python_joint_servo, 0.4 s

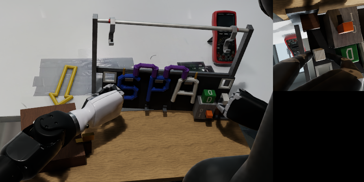R joints -22 -43 24 1 -120 -7 -34, 476 -198 84, 93 12 -36, -5 98 20, 19, tips -6 90 168, -6 135 176, -16 96 119, -34 97 119, -51 98 109. L joints -37 41 -43 0 133 -4 22, 512 128 86, 98 -9 -19, -10 -100 -1, 17, tips -13 98 169, -14 141 176, 1 103 122, 22 107 121, 38 110 118. Camera -115 202 719, 70 -17 -70, -14 -98 10
right.servo_j([-0.376, -0.744, 0.427, 0.009, -2.093, -0.128, -0.591])
right.gripper.move(0.019)
right.move_thumb(-0.006, 0.090, 0.168)
right.move_index(-0.006, 0.135, 0.176)
right.move_middle(-0.016, 0.096, 0.119)
right.move_ring(-0.034, 0.097, 0.119)
right.move_little(-0.051, 0.098, 0.109)
left.servo_j([-0.653, 0.721, -0.754, 0.001, 2.317, -0.077, 0.389])
left.gripper.move(0.017)
left.move_thumb(-0.013, 0.098, 0.169)
left.move_index(-0.014, 0.141, 0.176)
left.move_middle(0.001, 0.103, 0.122)
left.move_ring(0.022, 0.107, 0.121)
left.move_little(0.038, 0.110, 0.118)

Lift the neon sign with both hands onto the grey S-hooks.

right.servo_j([-0.420, -0.828, 0.448, -0.098, -1.994, -0.143, -0.510])
right.gripper.move(0.000)
left.servo_j([-0.699, 0.769, -0.717, -0.106, 2.257, -0.160, 0.343])
left.gripper.move(0.000)
